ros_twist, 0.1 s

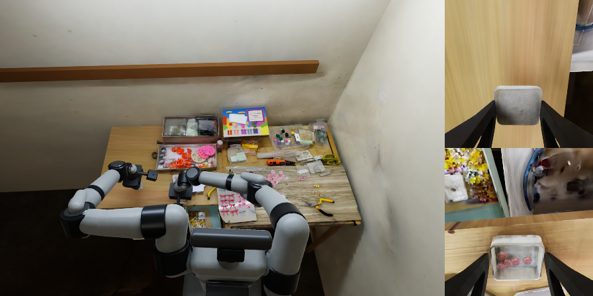R 335 215 1, -1 0 -100, -1 100 0, 53. L 361 421 73, -1 0 -100, -100 -2 1, 41. Camera -156 19 1202, 55 1 -84, 5 -100 1

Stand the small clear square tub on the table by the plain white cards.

right_twist: {linear: {x: -0.012, y: -0.018, z: 0.110}, angular: {x: 0.00, y: 0.00, z: 0.00}}
right_gripper: {position: 0.054}
left_twist: {linear: {x: 0.000, y: 0.000, z: 0.000}, angular: {x: 0.00, y: 0.00, z: 0.00}}
left_gripper: {position: 0.035}
